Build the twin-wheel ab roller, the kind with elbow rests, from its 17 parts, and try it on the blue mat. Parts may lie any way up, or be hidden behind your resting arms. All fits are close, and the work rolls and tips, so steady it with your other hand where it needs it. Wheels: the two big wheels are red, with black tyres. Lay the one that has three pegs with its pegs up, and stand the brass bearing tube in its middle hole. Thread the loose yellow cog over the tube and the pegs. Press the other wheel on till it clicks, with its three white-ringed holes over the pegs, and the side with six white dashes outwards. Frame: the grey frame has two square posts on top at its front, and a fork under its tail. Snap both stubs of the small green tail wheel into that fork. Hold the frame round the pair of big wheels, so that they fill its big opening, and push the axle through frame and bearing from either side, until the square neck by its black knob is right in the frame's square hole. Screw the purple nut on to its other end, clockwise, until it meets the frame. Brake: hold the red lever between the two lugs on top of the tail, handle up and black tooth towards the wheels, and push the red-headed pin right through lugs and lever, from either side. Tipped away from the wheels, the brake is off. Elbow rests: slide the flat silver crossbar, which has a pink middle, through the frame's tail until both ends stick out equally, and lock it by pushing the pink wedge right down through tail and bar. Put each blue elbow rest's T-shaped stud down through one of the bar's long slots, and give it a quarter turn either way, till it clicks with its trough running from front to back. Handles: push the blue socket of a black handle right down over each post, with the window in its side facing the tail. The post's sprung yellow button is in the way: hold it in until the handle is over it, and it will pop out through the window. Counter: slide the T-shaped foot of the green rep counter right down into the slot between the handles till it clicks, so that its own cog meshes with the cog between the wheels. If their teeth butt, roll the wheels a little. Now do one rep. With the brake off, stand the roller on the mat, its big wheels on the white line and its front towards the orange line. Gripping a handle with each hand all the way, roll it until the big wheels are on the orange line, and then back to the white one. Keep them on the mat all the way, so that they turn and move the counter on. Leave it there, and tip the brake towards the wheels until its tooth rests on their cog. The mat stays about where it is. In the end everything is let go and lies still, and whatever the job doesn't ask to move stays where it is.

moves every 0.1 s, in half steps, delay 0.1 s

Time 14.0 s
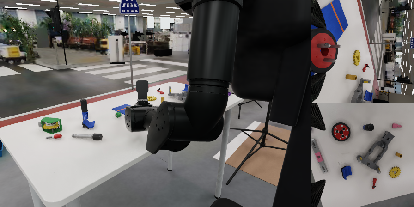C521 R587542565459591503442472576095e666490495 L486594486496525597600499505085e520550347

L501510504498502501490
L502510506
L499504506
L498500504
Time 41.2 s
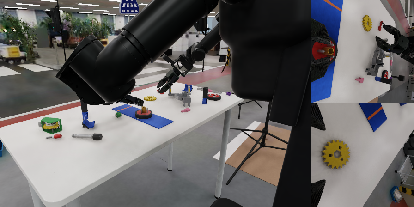C521 R498597550431572494489498599095e597492519 L483587477550551570582498443029e476527353

R488508497
R486508498498502501500
R490504500
R497502500
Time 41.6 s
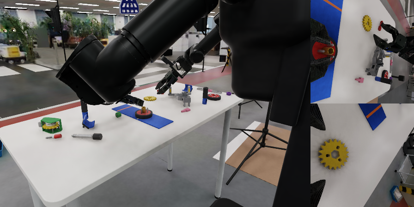C521 R496598550430571494490499599095e595494518 L483587477550551570582498443029e476527353

hold
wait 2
R486510498
R476518496
R473522491
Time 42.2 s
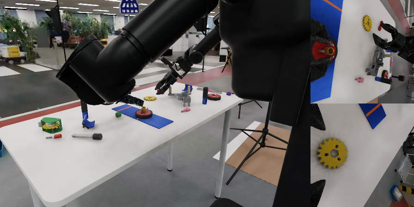C521 R494600550430571494491499600095e593495517 L483587477550551570582498443029e476527353

R482514494
R488512497
R489510499
R488512497
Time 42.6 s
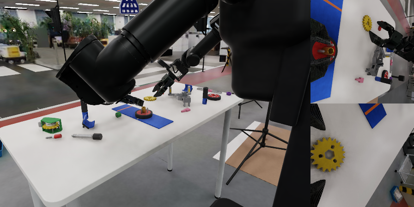C521 R491603549430571494490499600095e589499515 L483587477550551570582498443029e476527353

R488512497
R488512497
R488510497
R490508497
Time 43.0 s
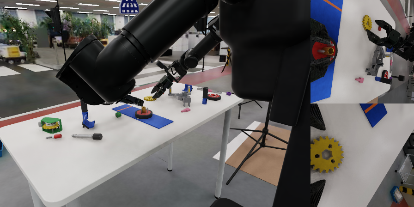C521 R489605549430571494490499600095e586502513 L483587477550551570582498443029e476527353

R496504498500500500460
R499500498500500500460
R500500500500500500460
R500498500500500500460
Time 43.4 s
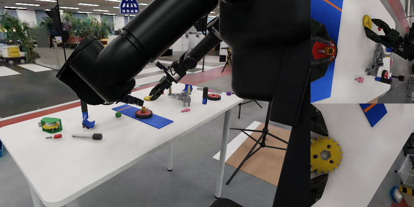C521 R488605548430571494490499600078e585503512 L483587477550551570582498443029e476527353

R501500502500500500460
R500498500500500500460
hold
hold
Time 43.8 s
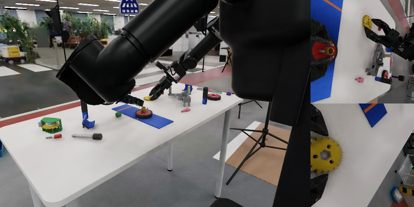C521 R488606548430571494490499600078e585503512 L483587477550551570582498443029e475527353

hold
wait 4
R500472497496502498490 L482490481
R499442493493506498490 L467482462
R493426495494506499490 L455480456
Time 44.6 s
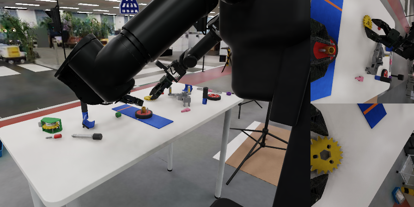C521 R488603547431572493491501600078e587499514 L481586474551551570582497442029e475526351

R495438471490506497490 L459480458
R493450447486510496490 L461480457
R491456438486510496490 L459480456
R490462433488508497490 L459480456
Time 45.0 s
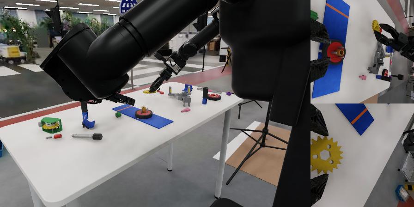C521 R488592541433574493499508600078e592488518 L473582466550551570582497443029e473521345

R491470431489506496490 L458480457
R493476427491504495490 L458482457
R491476428493504495490 L472490474
R491478428495504497490 L487498490
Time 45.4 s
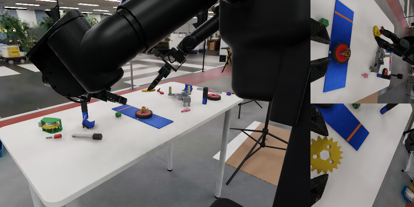C521 R487587527436576491504515599078e594483520 L466578458550551570582498443029e472517340

R491482425496504498490
R491484425499504498490
R493486424500504500490
R493486424501504502490
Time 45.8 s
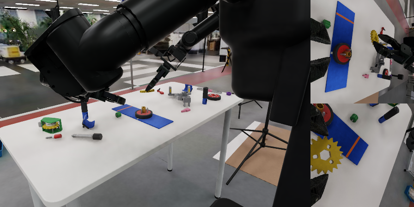C521 R485584514437577493509516598078e594481520 L466578457550551570582498443029e472517340

R495490423504504502490
R495494420505504503490
R494498415505504503490
R494506415508504504490
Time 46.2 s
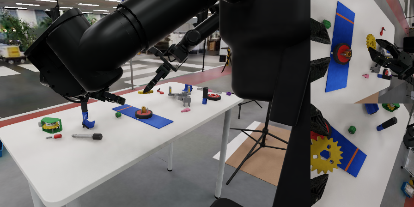C521 R484582500435576500513511599078e594482520 L465578457550551570582498443029e472517340

R495510420511506504490
R497514426508504504490
R497512438505502503490
R499520463504502502490
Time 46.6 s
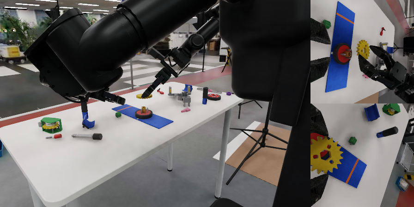C521 R483583488433574509518504598078e589487518 L465578457550551570582498443029e472517340

R498526476504502502490
R500528484
R502526486503502500490
R501520492
